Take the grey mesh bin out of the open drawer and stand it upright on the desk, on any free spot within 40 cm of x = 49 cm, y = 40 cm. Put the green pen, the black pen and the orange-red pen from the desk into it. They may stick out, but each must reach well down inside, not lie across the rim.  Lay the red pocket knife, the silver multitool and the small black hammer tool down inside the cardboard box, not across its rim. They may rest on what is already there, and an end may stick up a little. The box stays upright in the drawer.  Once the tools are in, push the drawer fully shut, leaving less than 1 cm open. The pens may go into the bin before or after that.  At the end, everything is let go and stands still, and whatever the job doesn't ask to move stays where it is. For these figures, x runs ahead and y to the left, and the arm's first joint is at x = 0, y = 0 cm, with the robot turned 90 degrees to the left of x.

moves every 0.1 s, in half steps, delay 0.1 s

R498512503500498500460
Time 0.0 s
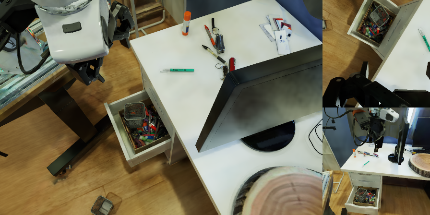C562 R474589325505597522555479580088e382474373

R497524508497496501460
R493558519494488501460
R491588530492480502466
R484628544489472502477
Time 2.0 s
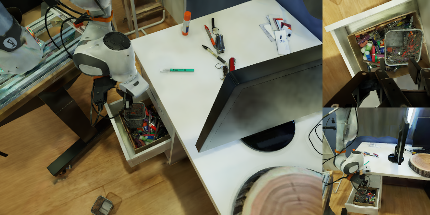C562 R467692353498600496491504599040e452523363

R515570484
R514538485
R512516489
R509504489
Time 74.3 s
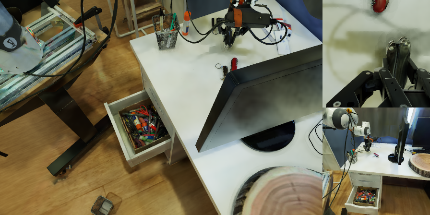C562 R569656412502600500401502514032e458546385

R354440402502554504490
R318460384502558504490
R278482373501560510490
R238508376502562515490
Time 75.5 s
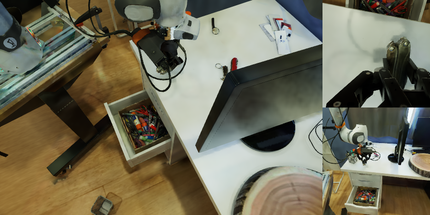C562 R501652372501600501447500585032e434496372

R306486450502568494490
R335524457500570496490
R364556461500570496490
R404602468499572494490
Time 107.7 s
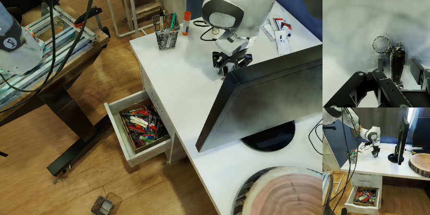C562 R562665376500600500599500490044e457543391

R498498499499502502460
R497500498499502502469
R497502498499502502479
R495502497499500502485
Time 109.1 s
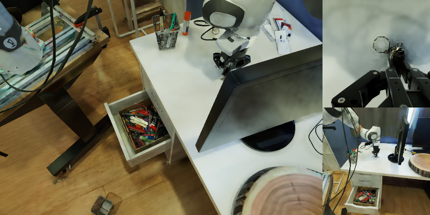C562 R562664376500600500599500489016e457542391

hold
R498488499
R498476499
R492442497499492502490
R488410500500484500490
R461392499500474500490
R430386498502464501490
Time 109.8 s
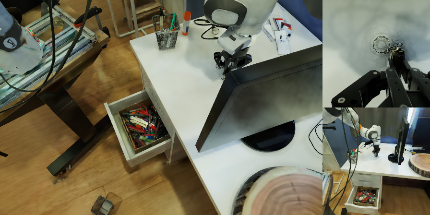C562 R562661374499600498600501492016e457540391

R374408493502456501490
R332430488502452501490
R299452484502450501490
R277464482500448500490
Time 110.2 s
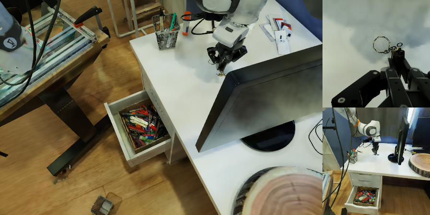C562 R550651371498600497599503511016e451524393

R269468483501446498490
R268466485502446497490
R271464487502446497490
R275462489503444495490
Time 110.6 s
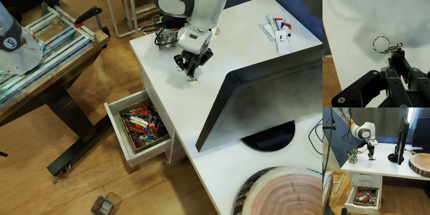C562 R521651365496600495594506534016e441507393

R283474490504442493490
R288488491504440493490
R312520490504436493490
R337546484503436492490
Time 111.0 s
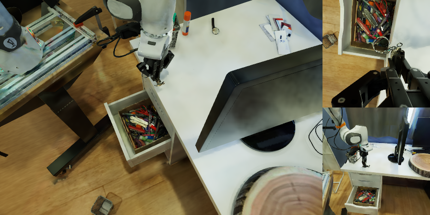C562 R490653362495600494582507557016e432496388

R380584480501436491490
R413616473501438491490
R453648473498440492490
R481674474497444493490
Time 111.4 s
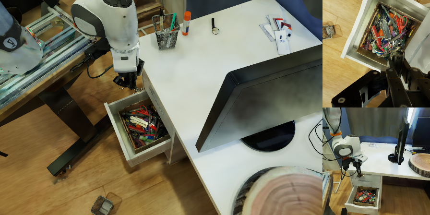C562 R470666360498600495561505579015e437500377

R504692479497452493490
R520700484497458493490
R527704487498470492490
R531702484496480491490
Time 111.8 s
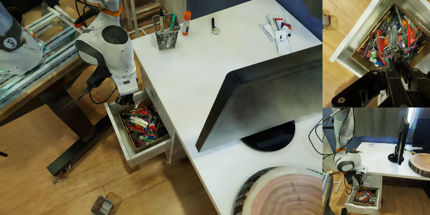C562 R466693357498600495542506591015e453525366

R532686483496488491490
R533670481496492491490
R535642479498492489490
R536618478498492489490
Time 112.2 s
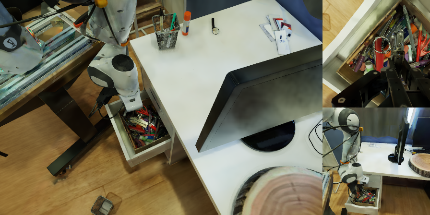C562 R466721357498600495539506592015e459553364

R533590478498494489490
R532568480496494491490
R530546483496494491490
R527530487496494491490
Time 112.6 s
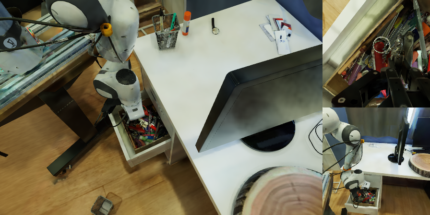C562 R467736355499600494538505592015e458568363

R524512489497494493490
R521500490497494493490
R519492488497494493490
R518488490499494494490
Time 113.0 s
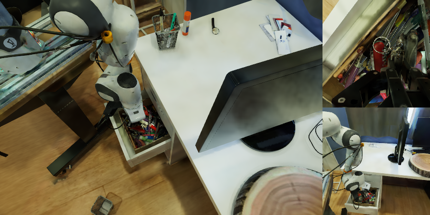C562 R468741355500600494538505592015e457573363

R515486491498494496490
R515486491498494496490
R513486491498494496490
R509488494498496496490
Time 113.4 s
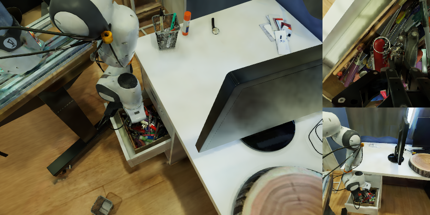C562 R470740354501600494538505593015e457573363

R504488498
R500490500
R497492501
R496492502
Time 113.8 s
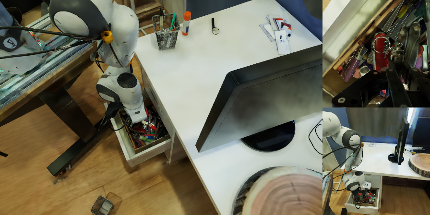C562 R471740353503600493536505593015e457573363

R496494502
R496496502
hold
hold
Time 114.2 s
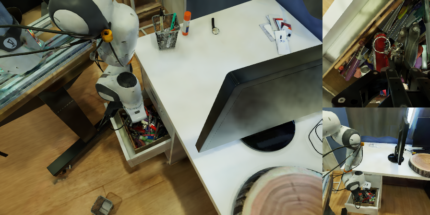C562 R471739353503600493536506593015e458572363

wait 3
R502508501
R502512501
R503512499
R503512499
R503512499500500500516
R503512499500500500516
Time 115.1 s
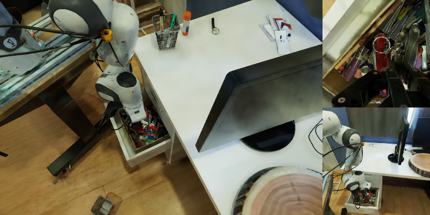C562 R470739353503600493536506593015e458572363

R502512501500500500516
R503512499500500500507
R502512501
R500512500
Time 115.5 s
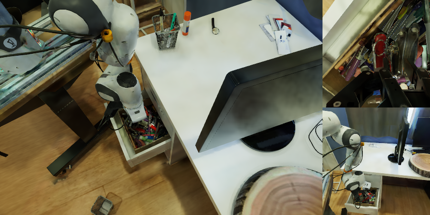C562 R471739353503600493536505593031e458572363

R500508500
R499504502
hold
hold
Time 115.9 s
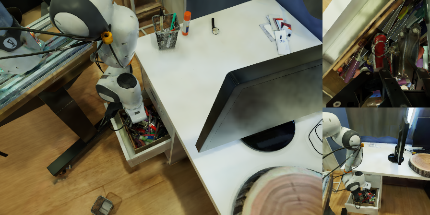C562 R471740353503600493536505593031e457573363

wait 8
R499484497
R499472497
R498438496500498500500
R495404497502496501500
R481382481503490499469
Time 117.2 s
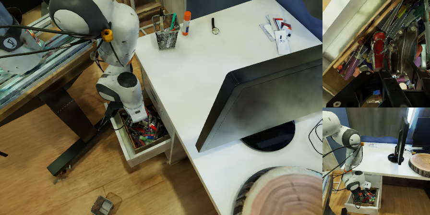C562 R471738354503600493536505593031e458571363

R470368465506482499469
R446386435506480499473
R426408411507478500483
R405440381508478498493
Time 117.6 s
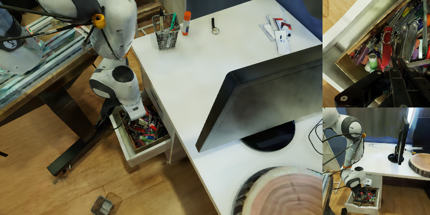C562 R470725350503600494530505595007e459558359

R394462364509476496500
R397482364508476495500
R406494372509478494500
R436520403507478493500
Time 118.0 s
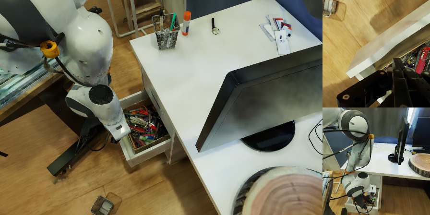C562 R452719328501600498517501599000e450553336

R460542429507478493500
R491570461506478494500
R509592482505480496500
R519588496503484495500
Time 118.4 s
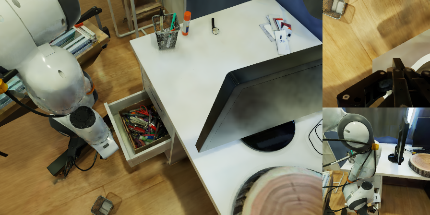C562 R444723316502600502507498600000e440556321

R521576504503488495500
R518552505503492495500
R515532502503496495500
R512518500
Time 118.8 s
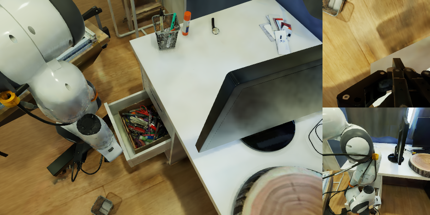C562 R445732316501600503502497600000e439565321

R512510500
R509508501
R508506503
R505506503
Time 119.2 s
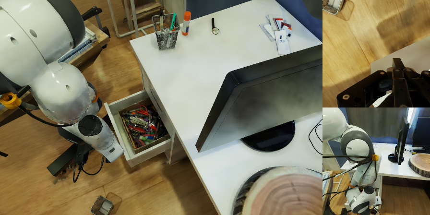C562 R446733316502600503501497600000e439566321

R502506501
R502504501
hold
hold
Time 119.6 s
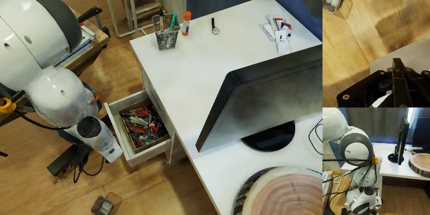C562 R446734316503600504501496600000e437567319

hold
hold
hold
hold
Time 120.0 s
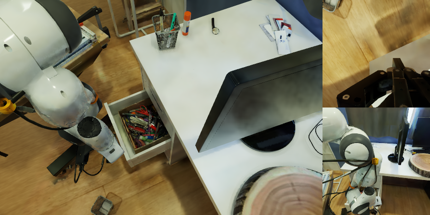C562 R447734316504600504501495600000e437567319

R507498504
R516498508
R529498514
R537498516
R544500521498500499500
R548500521499500497500
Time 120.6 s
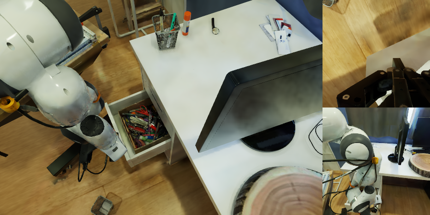C562 R450734318505600505500495600000e438567320

R568502531501498491500
R594502543505498482500
R619502555506494475500
R636504563508492469500
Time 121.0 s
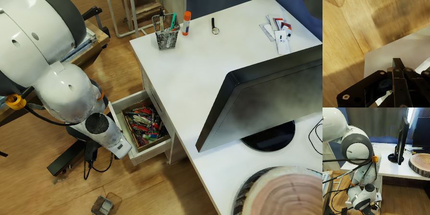C562 R456734321508600506497494600000e439568321

R643504565509490463500
R643504565510490461500
R637504564511490460500
R631506559512490463500
